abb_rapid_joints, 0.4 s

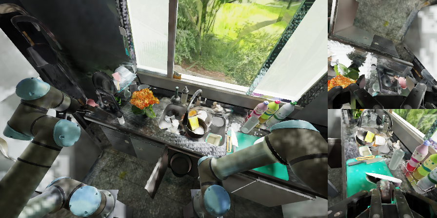R joints -3 -60 65 -60 -59 25, 242 -868 260, 54 46 -70, 75 -64 16, 23. L joints 73 -126 113 -103 -83 -16, 372 364 400, 43 0 -90, -2 100 0, 88. Camera -92 -57 959, 66 0 -75, 0 -100 0
T_ROB_R: MoveAbsJ [-3.0,-60.4,64.8,-60.0,-59.4,24.5], vmax, fine, tool0;
T_ROB_R: g_MoveTo 23.0;
T_ROB_L: MoveAbsJ [72.8,-125.6,112.8,-102.5,-82.8,-15.9], vmax, fine, tool0;
T_ROB_L: g_MoveTo 87.6;

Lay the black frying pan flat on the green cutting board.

T_ROB_R: MoveAbsJ [-4.9,-56.9,62.4,-56.9,-58.4,21.2], vmax, fine, tool0;
T_ROB_R: g_MoveTo 0.0;
